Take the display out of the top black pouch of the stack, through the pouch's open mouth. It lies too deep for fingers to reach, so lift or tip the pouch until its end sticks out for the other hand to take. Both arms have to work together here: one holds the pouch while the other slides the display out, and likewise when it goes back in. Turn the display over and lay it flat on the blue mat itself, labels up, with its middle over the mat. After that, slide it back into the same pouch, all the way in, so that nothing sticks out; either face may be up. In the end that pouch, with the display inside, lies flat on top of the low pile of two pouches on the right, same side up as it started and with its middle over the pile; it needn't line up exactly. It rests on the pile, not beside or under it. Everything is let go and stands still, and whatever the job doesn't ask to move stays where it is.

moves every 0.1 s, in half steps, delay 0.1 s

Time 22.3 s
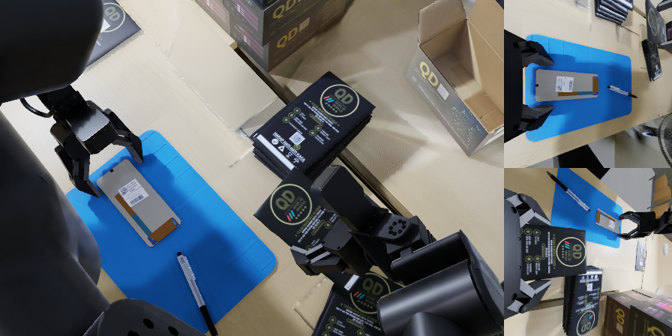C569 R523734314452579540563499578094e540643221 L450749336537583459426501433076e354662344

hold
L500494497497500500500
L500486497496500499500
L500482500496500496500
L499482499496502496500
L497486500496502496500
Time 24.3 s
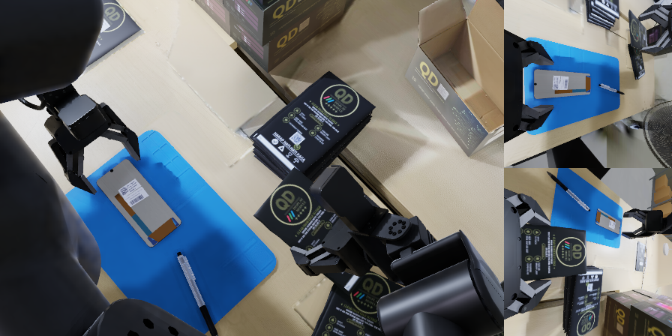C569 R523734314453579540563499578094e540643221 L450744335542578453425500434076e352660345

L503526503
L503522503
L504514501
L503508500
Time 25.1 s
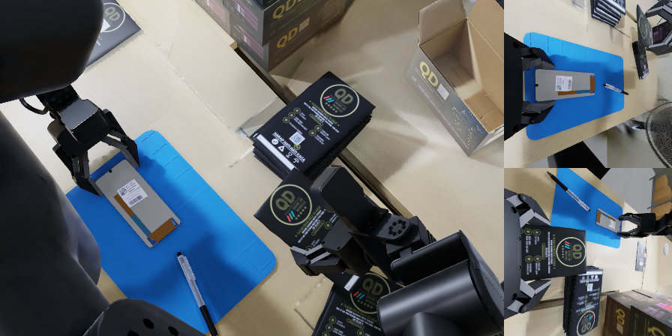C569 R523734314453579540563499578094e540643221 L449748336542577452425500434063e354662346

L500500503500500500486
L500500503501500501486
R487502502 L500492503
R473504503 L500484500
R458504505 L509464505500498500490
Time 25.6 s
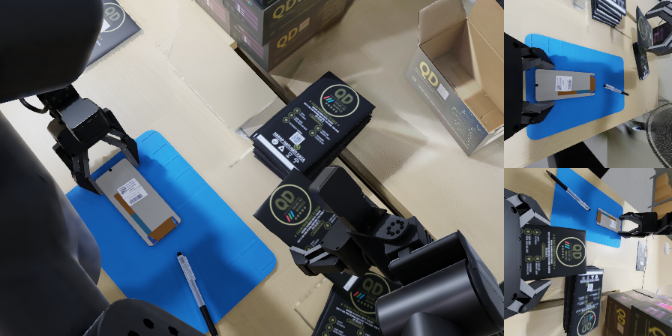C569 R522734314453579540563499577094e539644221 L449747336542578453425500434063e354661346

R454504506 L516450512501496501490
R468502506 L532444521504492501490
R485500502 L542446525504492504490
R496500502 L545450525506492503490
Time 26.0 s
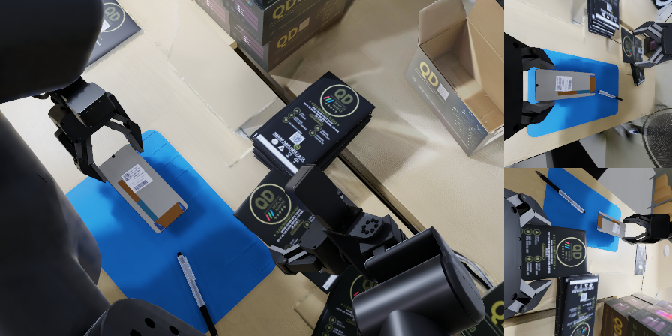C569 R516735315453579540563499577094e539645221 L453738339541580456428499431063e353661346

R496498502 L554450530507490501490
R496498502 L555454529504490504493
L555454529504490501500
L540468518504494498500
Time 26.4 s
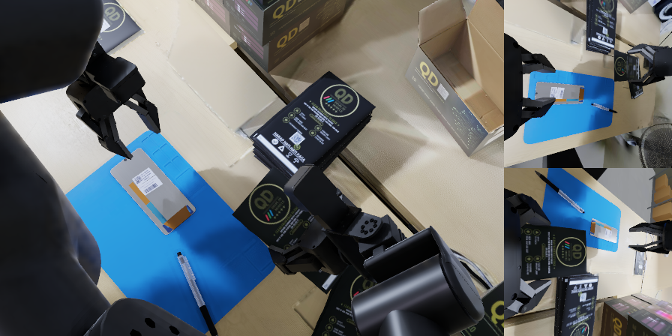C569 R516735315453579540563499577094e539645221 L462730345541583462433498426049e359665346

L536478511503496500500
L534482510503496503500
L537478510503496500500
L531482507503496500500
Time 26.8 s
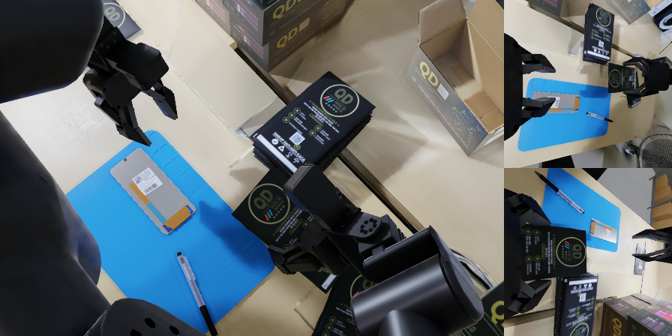C569 R515735315453579540563499578094e539645221 L468725348541585465436499423048e364669348

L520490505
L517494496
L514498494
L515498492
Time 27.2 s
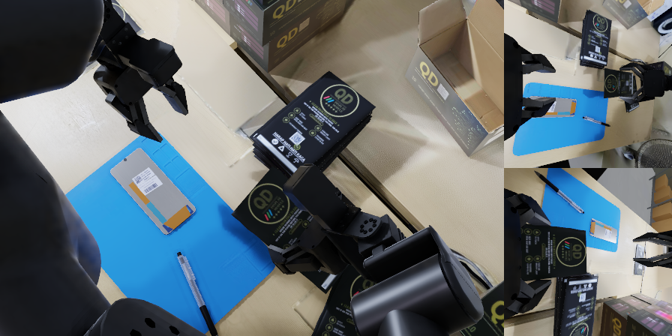C569 R515735315453579540563499578094e539645221 L472724348541585467437500422048e368671349

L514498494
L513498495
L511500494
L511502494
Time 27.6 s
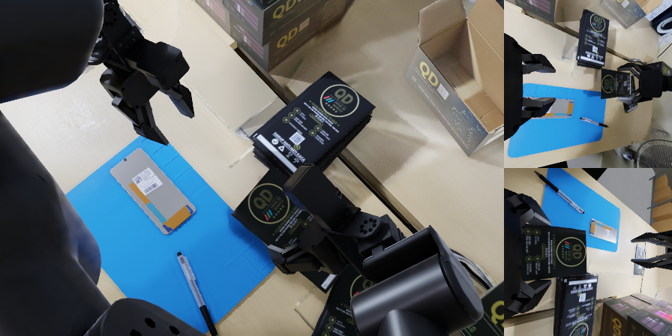C569 R515735315453579540563499578094e539645221 L474724347541585467437500422048e370672349

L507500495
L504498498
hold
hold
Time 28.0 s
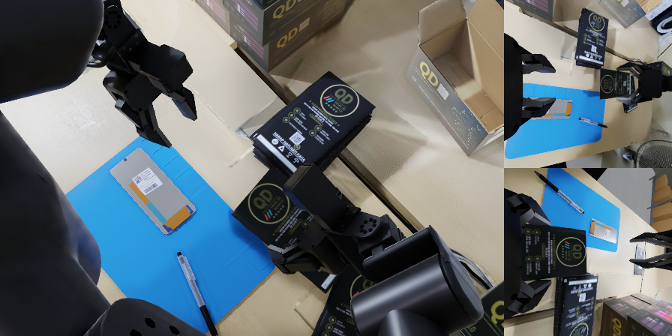C569 R515735315453579540563499578094e539645221 L475724347541585467437500422048e371673349

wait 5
L490508496499502499517
L480514492497504497517
L456532489496508496519
L441542484494512495511
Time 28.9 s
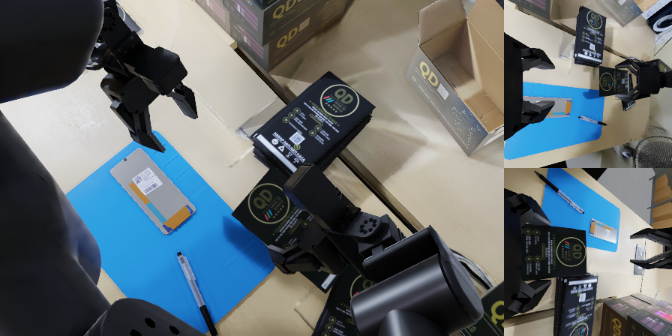C569 R515735315453579540563499578094e539645221 L473725345544582463434501425066e367671348

L449536488496508499506
L456536492494506500500
L460536490494506497500
L457538493497506500500
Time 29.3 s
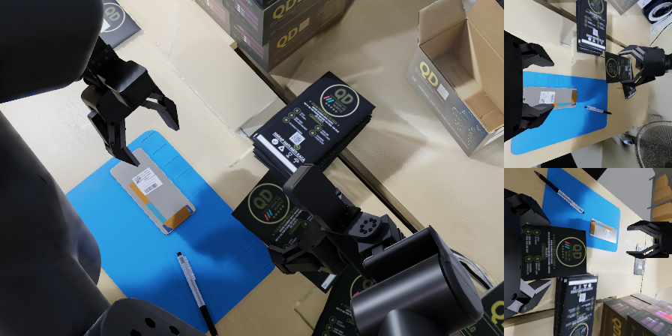C569 R515735315453579540563499578094e539645221 L465731342544580458430501429072e361667347

L471524493
L480522495499502499500
L483522495497502497500
L480522498499502501500
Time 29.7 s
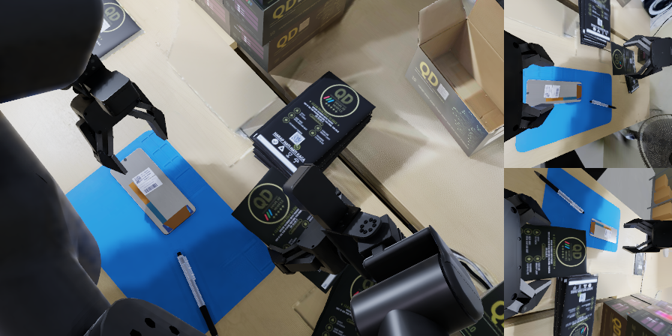C569 R515735315453579540563499578094e539645221 L461736341544578455428501431072e358664347

L484518499500502500500
L487514499
L487512499499502501500
L490510499
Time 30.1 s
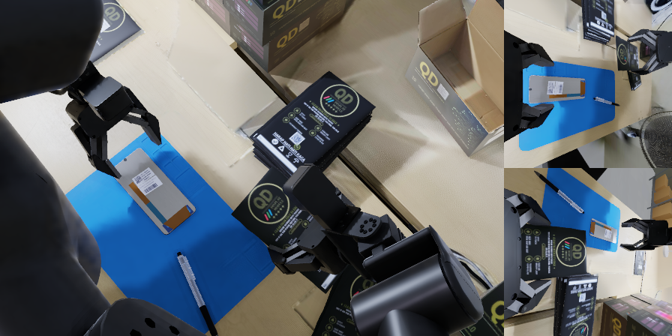C569 R515735315453579540563499578094e539645221 L458739340543578454427501432072e357664348

L490512499499502499500
L491512498
L490510499
L493506499
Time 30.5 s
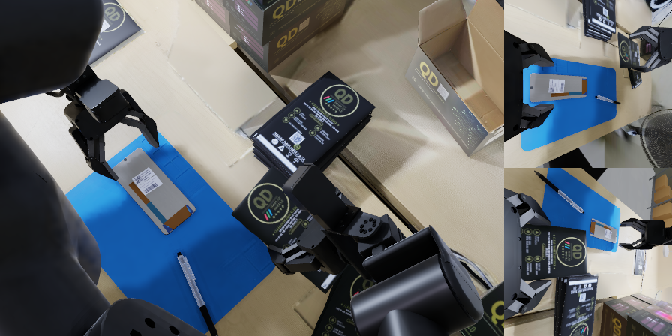C569 R515735315453579540563499578094e539645221 L457741340543577453426501433072e357663348

L494504500
L497502500
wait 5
L497506500
L496512499
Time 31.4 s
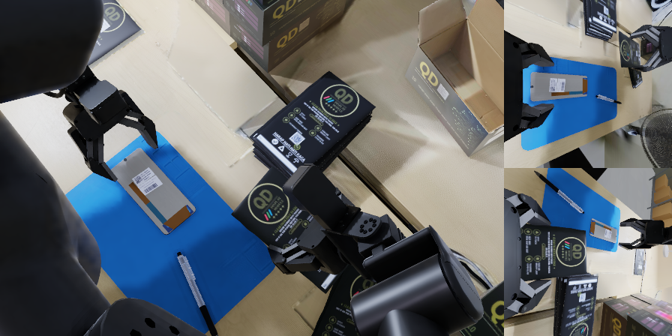C569 R515735315453579540563499578094e539645221 L457742340543577453426501433072e356663348

L497510500
L499508501
L500510500
L500512500
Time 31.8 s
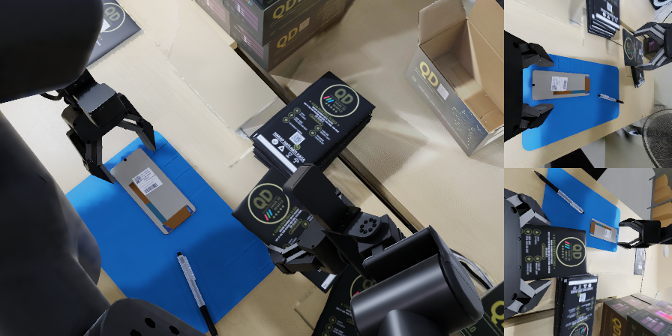C569 R515735315453579540563499578094e539645221 L456744340543577453426500433072e357663348

L500512500
L501510501500500500500
L501510501
L503512500
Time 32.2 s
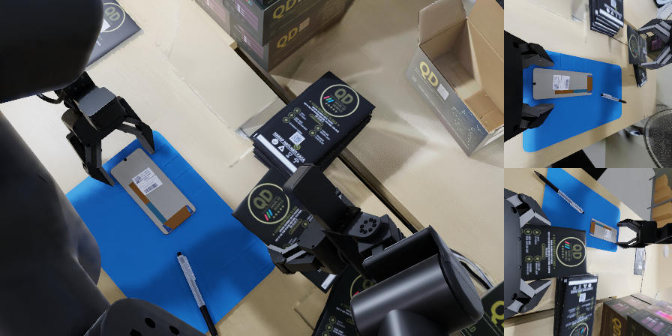C569 R515735315453579540563499578094e539645221 L455746340543577453426500433072e357664348

L503512500
L504506501
L503502503
L504502501
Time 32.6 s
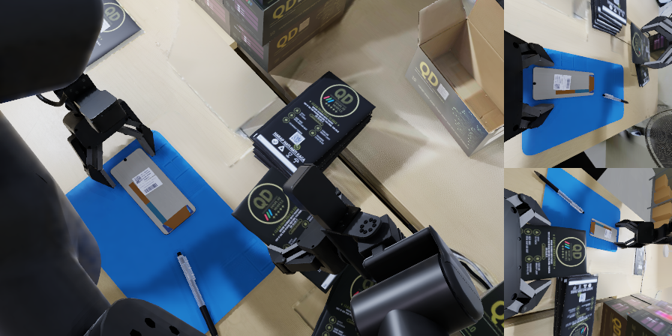C569 R515735315453579540563499578094e539645221 L455748340542577453426500433072e358664348

L504504501
L504504501
L501504501
L500500500
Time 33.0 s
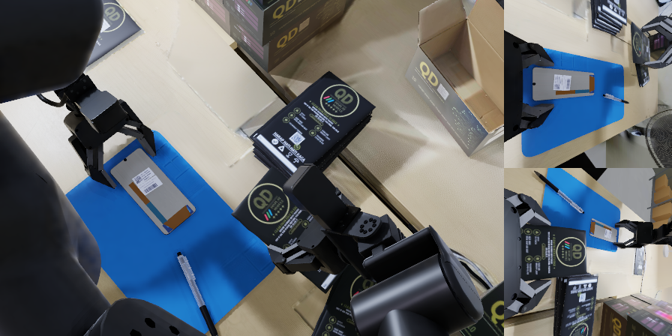C569 R515735315453579540563499578094e539645221 L455749340543577453426500433072e358665348

hold
hold
hold
L504500498
L507500498
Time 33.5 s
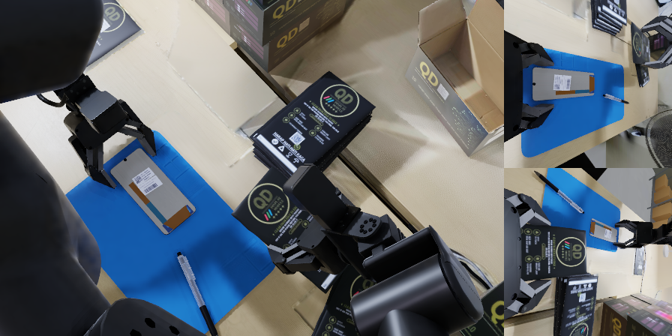C569 R515735315453579540563499578094e539645221 L455749340543577453426500433072e358665348

L507500498500500500475
L504500498500500500475
L500496500500500500482
L497498500500500500485
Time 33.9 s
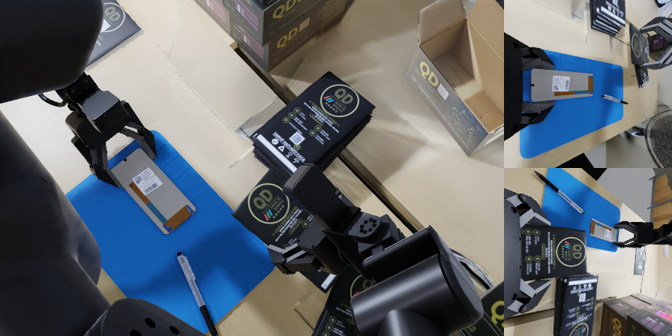C569 R515735315453579540563499578094e539645221 L456748340543577453426500433063e358665348

L500498500500500500485
L501500501500500500485
L501500501
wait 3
L500496500
L500492500
L500484500
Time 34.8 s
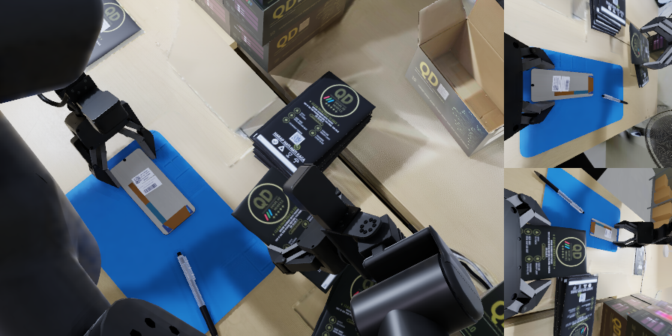C569 R515735315453579540563499578094e539645221 L456748339543577453426500433063e358665348

L499480499
L499482499
L499488499
L497494500
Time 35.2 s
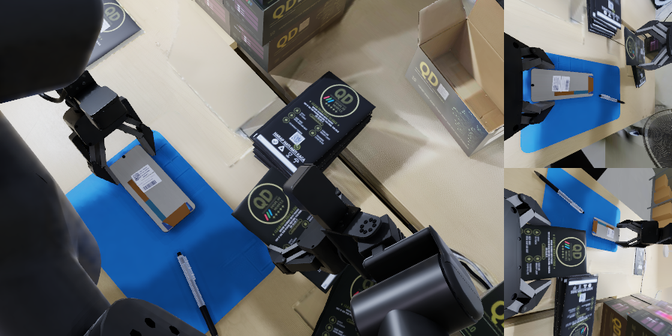C569 R515735315453579540563499578094e539645221 L456745340543577453426500433063e357664348

hold
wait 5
L509490505
L516478509501496501490
L535454521504492504490
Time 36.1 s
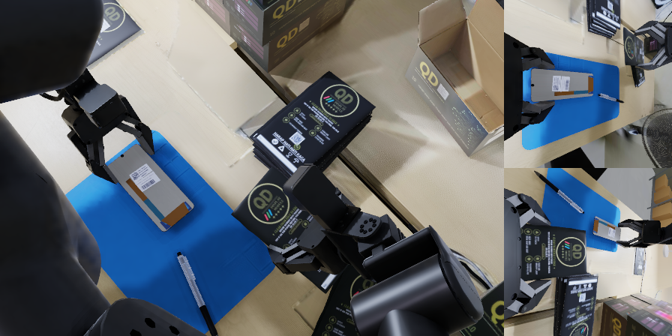C569 R515735315453579540563499578094e539645221 L456743340542578453426499432063e357664348

L549436526506490505490
L568426532509486502490
L572428531509486502490
L562446519504490501490
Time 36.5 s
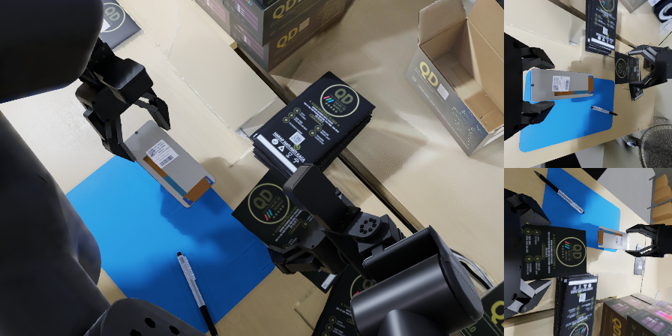C569 R515735315453579540563499578094e539645221 L465732346541582461433498426063e361667349

L550466508503494497490
L536482503503496500490
L527486503
L524490498
